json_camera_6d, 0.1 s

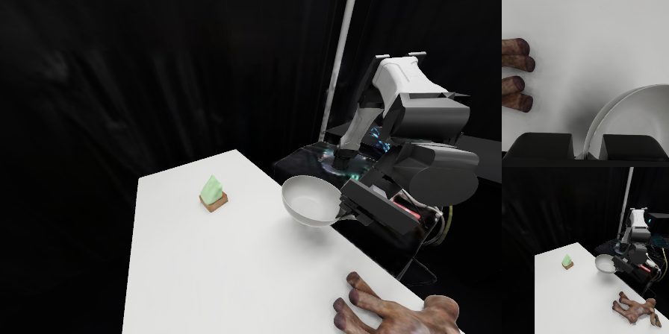R 230 126 362, -39 80 46, -66 -59 47, 2. Camera 458, -5 -83 -55
{"arm": {"position": [0.230, 0.126, 0.362], "rotation": [-0.644, 0.123, -0.755, -0.661, -0.586, 0.468], "gripper": 0.002}}

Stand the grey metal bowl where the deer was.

{"arm": {"position": [0.244, 0.176, 0.357], "rotation": [-0.662, 0.152, -0.734, -0.647, -0.610, 0.457], "gripper": 0.000}}
